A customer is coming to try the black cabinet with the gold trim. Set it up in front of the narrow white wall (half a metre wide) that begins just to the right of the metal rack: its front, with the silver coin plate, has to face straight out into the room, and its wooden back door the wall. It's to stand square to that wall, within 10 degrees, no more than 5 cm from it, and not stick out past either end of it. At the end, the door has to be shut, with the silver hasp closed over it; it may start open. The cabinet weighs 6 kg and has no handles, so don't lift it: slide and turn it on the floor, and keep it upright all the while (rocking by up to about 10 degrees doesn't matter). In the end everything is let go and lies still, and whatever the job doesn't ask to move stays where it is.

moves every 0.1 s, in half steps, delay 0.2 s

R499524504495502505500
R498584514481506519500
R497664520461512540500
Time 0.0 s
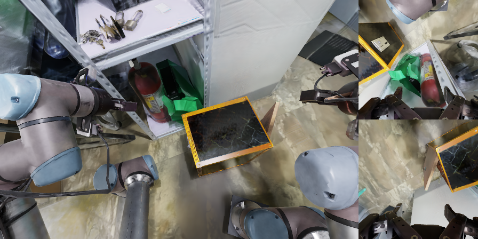C564 R591612311512588546403500525087 L439613322514587547404500529088

R499736520447522562500
R500704514455520555500
R504722503453526567500
R506708491457530568500
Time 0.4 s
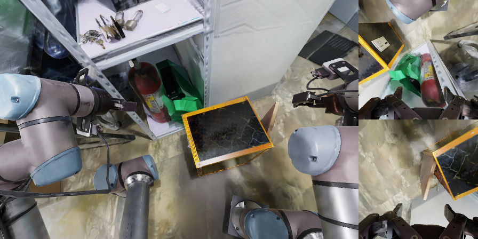C564 R590628313502594534405491530087 L439613322514587547404500529088

R504678487464528561500
R504628487474522546500
R502578490485514530500
R501542494493508517500
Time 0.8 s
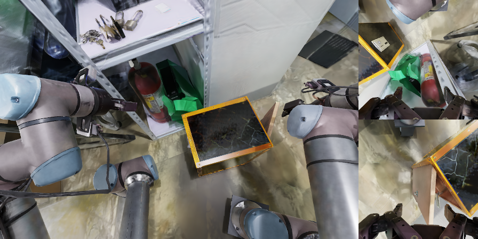C564 R591652313479596518414473543087 L439613322514587547404500529088

R500520498497504508500
R500510498
R500506500
hold
